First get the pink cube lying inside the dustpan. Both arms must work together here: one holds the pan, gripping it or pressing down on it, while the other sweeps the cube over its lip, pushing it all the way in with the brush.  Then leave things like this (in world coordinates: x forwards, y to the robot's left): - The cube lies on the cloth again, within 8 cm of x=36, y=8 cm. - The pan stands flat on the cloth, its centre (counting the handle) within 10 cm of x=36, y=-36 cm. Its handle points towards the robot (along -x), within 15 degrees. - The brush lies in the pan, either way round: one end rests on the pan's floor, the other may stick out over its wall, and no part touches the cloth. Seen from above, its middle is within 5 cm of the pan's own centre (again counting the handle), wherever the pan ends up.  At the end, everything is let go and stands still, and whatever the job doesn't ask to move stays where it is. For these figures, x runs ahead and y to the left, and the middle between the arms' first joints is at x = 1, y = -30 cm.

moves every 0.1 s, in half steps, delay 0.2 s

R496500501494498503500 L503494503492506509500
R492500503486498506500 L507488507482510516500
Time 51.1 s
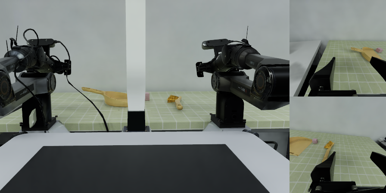C511 R566520491498532595599490505101 L415520485496527596600497505101

R483500509475496512500 L514476514468520530500
R479496513468496513500 L520468520457528541500
R473498519462496516500 L526468531451538547500
R471500522462498516500 L527474541451544547500
R466506526459498513500 L529484548452546543500
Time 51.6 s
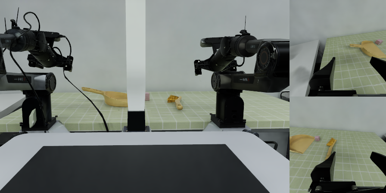C511 R563520492493548588600497509101 L418515488501548588598516490101

R476504519472500509500 L523492537468538527500
R476506521472502506500 L529494542468540522500
R475514526466504503500 L536500555465548522500
R466520534460504503500 L542504569458558526500
R459528539459506499500 L546516576459566524500
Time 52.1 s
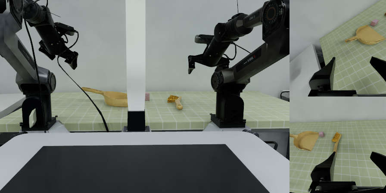C511 R557522496487565575599507511101 L422513496508569572586532461101

R455534540458504498500 L552526579459570519500
R452544537460506495500 L555542579462572513500
R452550537460506492500 L557550579466574509500
R451556533465508490500 L559564577469576503500
R451560530466508489500 L560572576472578497500
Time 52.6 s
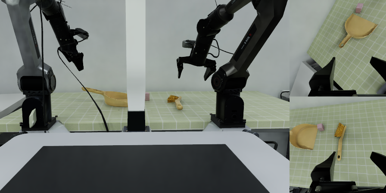C511 R548529504489584553599509505101 L429517513521588542554526420101

R458558523472506486500 L559576566473572493500
R463554520474506486500 L557576553477566489500
R476540513483504489500 L546556533483550489500
R486528509489504492500 L534540519487536490500
R494514503494502494500 L524518507493520493500
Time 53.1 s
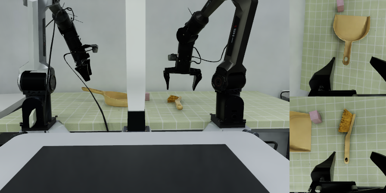C511 R537542509498595531600502500101 L439534530536593510506509401101

R500508503 L518508498496510496500
R503502503 L516502496496506496500
R503502503 L513500496496504496500
R503502503 L513500496496502496500
R504502501 L511500494
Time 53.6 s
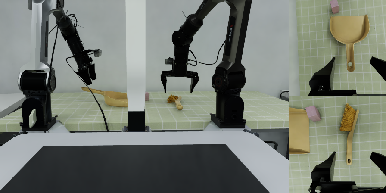C511 R536543509500596530600501499101 L441536531537593506499507400101

R504500501 L511500494
R504500501 L511502494
R504502501 L511500494
R503500503 L511500494
L511500494
R504500501 L511500494
R504502501 L511502494
R504502501 L510502496
R504502501 L507502499
R504502501 L506500500
R504502501 L504500499
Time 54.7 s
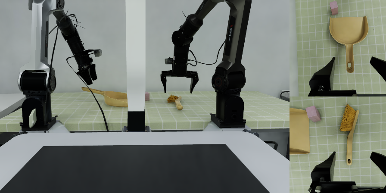C511 R536543510500596529600501498101 L442536531538592505499506400101

L504500499
L504500499
L504500499
L504500499
L504500499
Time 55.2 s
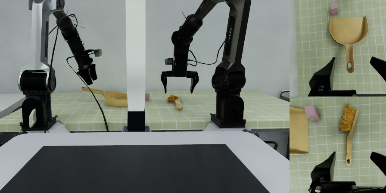C511 R537544510501596529600499499101 L442536531538592505498506400101

L504500499
L504500499
hold
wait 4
R501524499500500500460 L499520501496502501462
R501542499500500500460 L499536501492502503462
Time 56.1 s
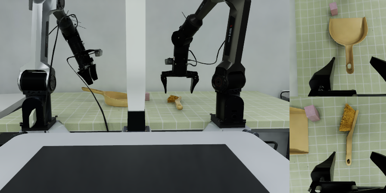C511 R537544510501596529600499499101 L442536530539592504498505400101

R500552497500500500470 L497542500490502504475
R500550497501500501489 L496538501492502503494
R500534497 L494526503
R499528499 L493522501
R499524499 L493518501
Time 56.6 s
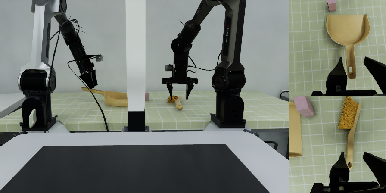C511 R537551510502596529600498498057 L443542530539592498497499400063

R497524497 L493520504
R497522497 L493522501
R499522496 L494522500
R499522496 L496522499
R499522496 L496520499500498503500
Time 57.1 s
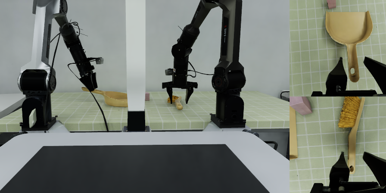C511 R537556510502596529600498498057 L442545531538592497496499400063

R499516496 L496516499
R499510496 L496512499
R499504496 L496508499
R499504496 L496508499
R500504494 L496508499
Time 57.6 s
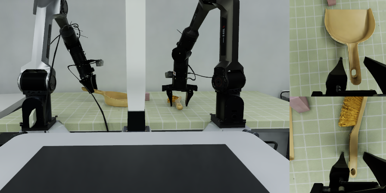C511 R537558510502595530600498498057 L442547531538593497497499400063

R499502496 L496506499
R500502497 L496506499
L496506499
L496506499
R499502496 L496506499
R499502496 L496506499
R500502497 L496506499
L499504499
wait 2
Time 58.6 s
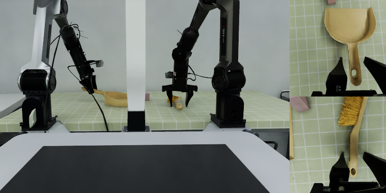C511 R537558510502596530600499498057 L442548531538593498497499400063

hold
R500502497500498500460 L499500499500502500460
R500502497500500500460 L499500499500500500460
R499500499500500500460 L499500499500500500460
R500500500500500500477 L499500499500500500470
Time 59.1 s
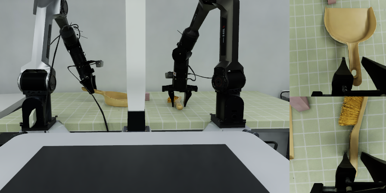C511 R537558509502596530600499498032 L442548531537593498497499400040

R500500500500500500479 L499500501500500500472
R500500500500500500479 L500500500500500500472
R500500500500500500479 L499500499500500500472
R500486500 L499498499499496501490
R499472501500498500490 L499498499499490501490
R497464520496478499490 L500498497500480503490
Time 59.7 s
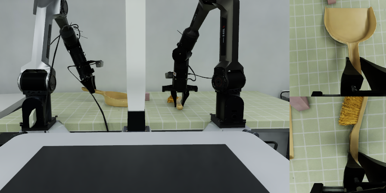C511 R537558509501596529600499498022 L442548530537593498497499400029

R495460540493458499490 L501496496500472506490
R492468554492444500490 L500496494500466506490
R491476558490438502490 L497494497500464506490
R492488551490440502490 L496494499500466506490
R495490545490444502490 L494492500500470506490
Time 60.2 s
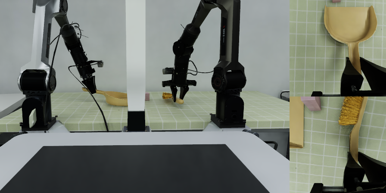C511 R536553516495597524597499525022 L443548529536593502513497401029

R495492534493460501490 L496492501501478504490
R496492524496472501490 L496492501501484504490
R497494514497486500490 L496494501503490503490
R499494507 L494494503503494503490
R500492506 L496494504
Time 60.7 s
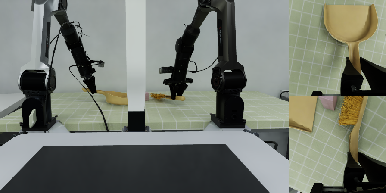C511 R535553522489598516586501551022 L443548528533594506527497404029

R500492506 L496492504
R499492507 L497492503
R499492507 L496492504
R499492507 L496492504
R500492506 L496492504
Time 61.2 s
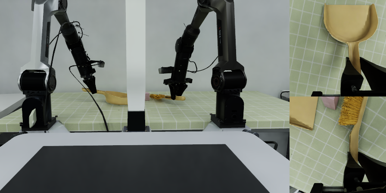C511 R535553522489598516585501552022 L443548528532594507527498404029

R500494506 L496494504
R500494506 L496492504
R500494506 L497494503
R501496504 L497494503
R501496504 L497494503
R501496504 L497494503
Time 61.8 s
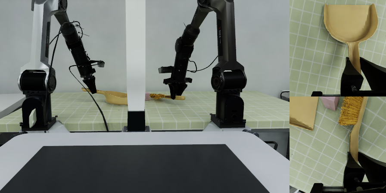C511 R535553522489598516585501552022 L443548528532595507528498404029

R500496503 L497494503
R500496503 L497494503
R500496503 L500496503
R500496503
R500496503
R500496503
R487496499
R476496496
R455496486
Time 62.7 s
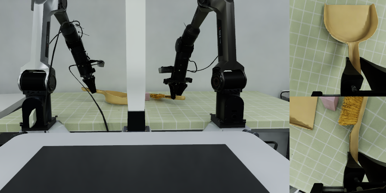C511 R535553522489598516585501552022 L443547528531595508528498404029

R438498478
R428498474500502500490
R428500474
R428500477
R430500477
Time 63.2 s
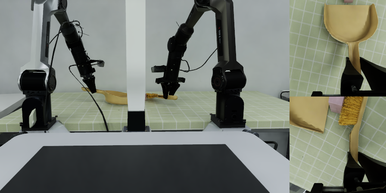C511 R525552519488598516586502551022 L443547528531595508528498404029

R430500480
R432502478
R438502481
R445502482
R459502488
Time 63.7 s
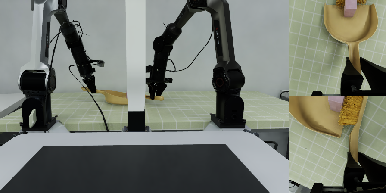C511 R509552514488598516586502550022 L443547528531595508528498404029

R470500490
R486500494
R493500496
hold
hold
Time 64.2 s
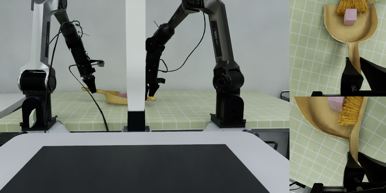C511 R504552513488598516587502550022 L443547528531595508528498404029

hold
hold
hold
hold
R521494507
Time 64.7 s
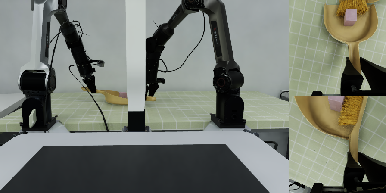C511 R503552513489598516587502550022 L443547528531595508528498404029

R541488512
R581478518
R613468521499498501490
R636468516497494500490
R644470510494490500490
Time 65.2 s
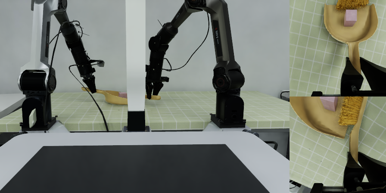C511 R511550515490598517586500551022 L443547528531595508528498404029

R650474501493486499490 L503486497503496491490
R650476496493484499490 L508472494505492483490
R650478493493482499490 L541474481505472483490
R650478493492482500490 L569484470503452486490
R637480492492484500490 L592496464500438492490
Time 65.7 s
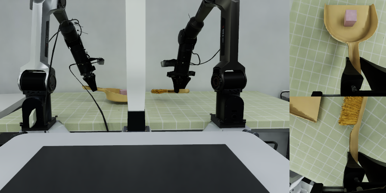C511 R541545518490599512582501557022 L444544528535593511530500405029

R622480493494484500490 L599502462497434494490
R585482496497488500490 L597504464497432497490
R558486498499492501490 L593504465499432499490
R527492498 L589504467500432500490
R513496498 L556502480503452500490
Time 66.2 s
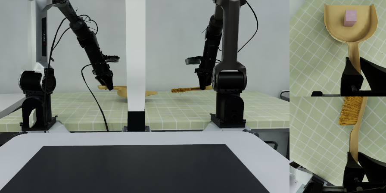C511 R567541518491599507576503565022 L465543519530592526568498427029

L558502481503452500490
L572502478503448500490
L592502472503438500490
L594504469501434501490
L590506471501432501490
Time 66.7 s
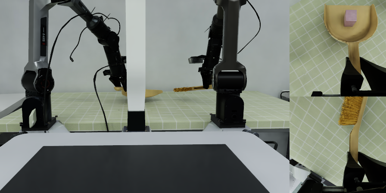C511 R569540518491599506575503566022 L479543513520592535588499453029

L580510472500436503490
L570516474499442504490
L541524484494460506490
L515530493493478507490
L497528500493490507490
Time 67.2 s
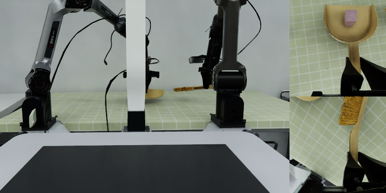C511 R569540518490599506576504565022 L499544507504592539600498493029

L493524501494494506490
L492516503496496504490
L490510504
L493508504
L492508506
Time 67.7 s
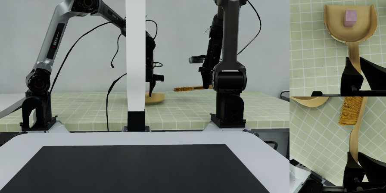C511 R569540518490599506576504565022 L501547505501593537600499499029

L492506506
L492506506
L492508506
L492508506
L492506506
L492508506
L492508506
L492506506
L492506506
L492506506500498503538
L492508506500498503538
L492506506500498503532
L492508506500500506512
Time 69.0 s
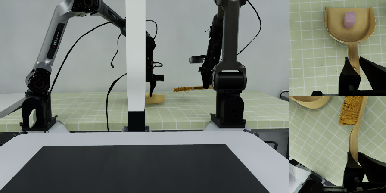C511 R569540518490599506576504565022 L501547505501593536600499499044

L489508506
L490506507
L492508506
L492508506
L489490509
L490470513
L489456545
L489446574
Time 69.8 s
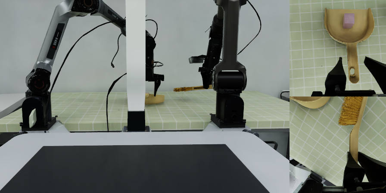C511 R569540518490599506576504565022 L502546506501593537600499498065

L487470608
L487504625
L486530620497500506500
L487536610497500506500
L490528579497500506500
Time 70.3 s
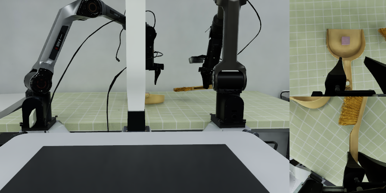C511 R569540518490599506576504565022 L503537524502592538600498499065

L491522555497500506500
L490518527496500507500
L490516510496500504500
L489514503496500504500
L490514502
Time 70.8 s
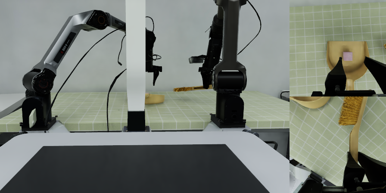C511 R569540518490599506576504565022 L502540538501592538600499499065

L492514500
L490514502
L490514502
L490514502
L490514502
L490514502
L492512500
L492508500
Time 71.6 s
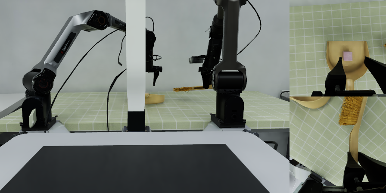C511 R569540518490599506576504565022 L502541538501593538600499498065

L496504499
L497504500
L497504500
L497504500
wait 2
L497526500493500501500
L499544499490500502500
L499548499489500500500
L501542499492500500500
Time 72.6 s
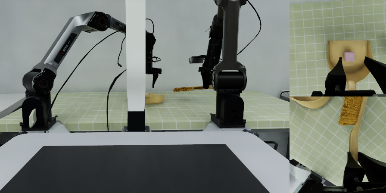C511 R569540518490599506576504565022 L501545538499594534600501499065

L504534501
L506528503
L507520504
L506520503
L503520503
